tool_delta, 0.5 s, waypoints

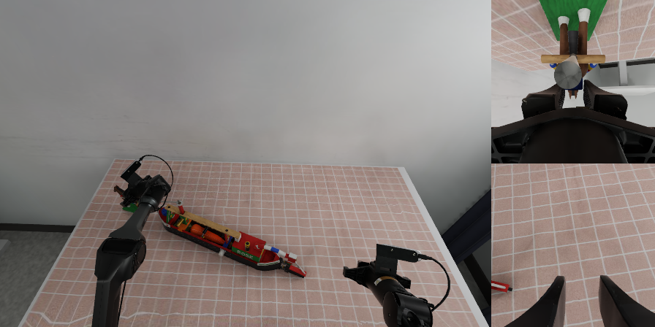R 314 676 289, 13 73 67, 98 0 -19, 24. L -452 783 623, -74 58 34, -41 1 -91, 24. Camera 890, 0 71 70, 100 0 0

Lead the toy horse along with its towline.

R500500500500500500501 L519502499499505500476
